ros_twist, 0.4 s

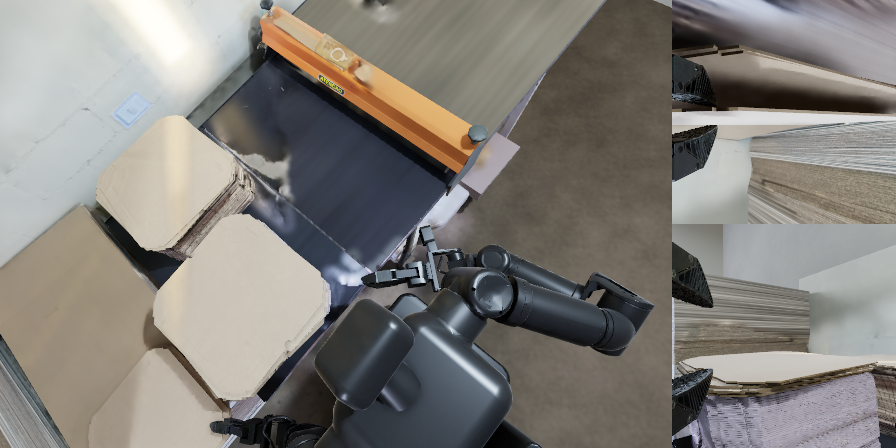R 208 -110 311, 66 75 0, 0 0 -100, 59. L 311 522 59, 79 59 -17, 14 10 99, 19. Camera 75 -52 1259, 30 -13 -95, -74 -66 -14

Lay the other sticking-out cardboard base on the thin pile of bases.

right_twist: {linear: {x: 0.000, y: 0.000, z: 0.000}, angular: {x: 0.00, y: 0.00, z: 0.00}}
right_gripper: {position: 0.060}
left_twist: {linear: {x: -0.023, y: -0.020, z: -0.013}, angular: {x: -0.35, y: 0.46, z: 0.00}}
left_gripper: {position: 0.036}
